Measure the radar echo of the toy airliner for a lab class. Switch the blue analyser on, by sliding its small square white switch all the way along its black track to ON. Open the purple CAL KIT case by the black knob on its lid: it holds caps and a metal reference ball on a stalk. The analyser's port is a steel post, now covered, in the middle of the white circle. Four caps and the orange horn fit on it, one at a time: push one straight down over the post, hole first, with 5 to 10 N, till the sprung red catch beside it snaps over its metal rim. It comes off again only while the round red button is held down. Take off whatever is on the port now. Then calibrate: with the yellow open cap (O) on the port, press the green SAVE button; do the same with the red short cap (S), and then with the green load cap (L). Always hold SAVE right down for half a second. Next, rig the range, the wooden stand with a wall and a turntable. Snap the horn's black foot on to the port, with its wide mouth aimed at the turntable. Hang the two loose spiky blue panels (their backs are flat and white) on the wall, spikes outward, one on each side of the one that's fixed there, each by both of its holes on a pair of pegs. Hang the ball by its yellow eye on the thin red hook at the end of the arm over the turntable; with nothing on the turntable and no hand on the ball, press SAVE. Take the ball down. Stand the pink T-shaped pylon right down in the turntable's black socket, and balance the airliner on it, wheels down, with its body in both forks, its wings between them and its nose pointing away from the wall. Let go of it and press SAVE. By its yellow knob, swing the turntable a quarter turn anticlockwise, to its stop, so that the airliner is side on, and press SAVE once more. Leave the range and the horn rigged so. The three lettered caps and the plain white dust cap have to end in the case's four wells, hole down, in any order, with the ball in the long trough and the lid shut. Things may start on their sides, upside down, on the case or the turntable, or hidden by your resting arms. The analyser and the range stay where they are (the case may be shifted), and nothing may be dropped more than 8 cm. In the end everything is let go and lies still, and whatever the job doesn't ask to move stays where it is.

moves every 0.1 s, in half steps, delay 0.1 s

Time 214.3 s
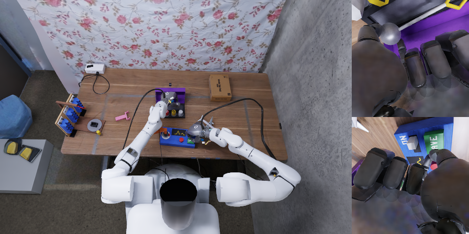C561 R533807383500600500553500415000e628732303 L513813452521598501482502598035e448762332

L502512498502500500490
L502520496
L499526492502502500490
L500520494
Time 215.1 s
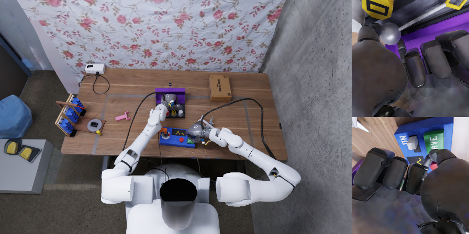C561 R533807383500600500553500415000e628732303 L513819451522597504484500599035e448763331

L498508500
hold
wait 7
R492492527500504504514 L500500500500500500518
R483484556501510508508 L500500500500500500518
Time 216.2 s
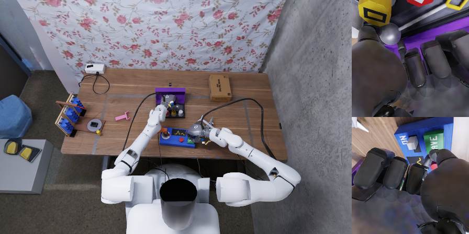C561 R533807384500600500552500415001e628733304 L513820451522598504483500599035e448763331

R480478572503512508505 L500500500500500500516
R480478574503512508505 L498488498
R480480574503512508505 L494476497
R482480574503514508500 L490468497
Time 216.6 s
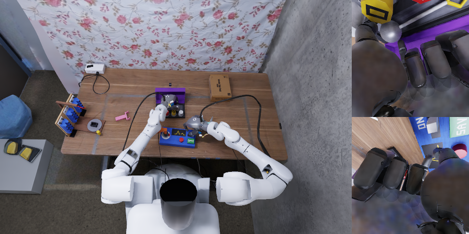C561 R529804394495600501547503412007e624739308 L513819451522598503484500599046e448763331

R482480572503514508507 L484468497
R480480572503512508507 L486468495
R480480572503512508500 L486468497
R482480572501512508508 L461476491498498504500
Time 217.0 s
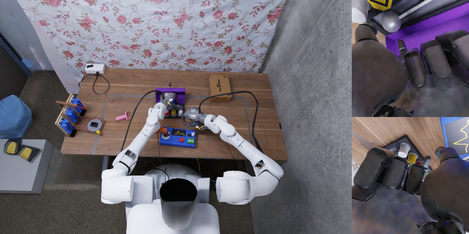C561 R525800408489599503538507408014e618745314 L512813450522597503484500599046e445763330

R482480572501512508507 L435482487499498508500
R482480572503512508500 L417488487497496510500
R490488545502508504500 L445494491499498508500
R490488545500508504508 L447492492499498508500
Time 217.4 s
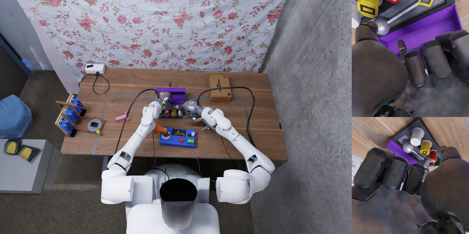C561 R521797422484599505530510405020e611749322 L503809447518598502484501599046e439764328

R483484558500510506508 L437492485499498508500
R480478572503512508500 L417490487499498510500
R490486547502508504500 L443496493499498506500
R490486545502508504507 L447496492499498508500
